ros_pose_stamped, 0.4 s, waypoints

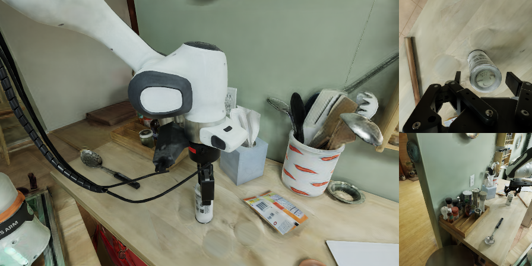R 413 -283 99, -1 0 -100, 59 81 -1, 78. Camera 178 -556 478, 55 67 -50, 77 -64 -2
pose: {position: {x: 0.4132, y: -0.2826, z: 0.0990}, orientation: {x: -0.312, y: -0.950, z: 0.002, w: 0.005}}
gripper: {position: 0.0776}

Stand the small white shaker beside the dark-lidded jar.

pose: {position: {x: 0.4124, y: -0.2820, z: 0.0989}, orientation: {x: -0.312, y: -0.950, z: 0.002, w: 0.006}}
gripper: {position: 0.0380}
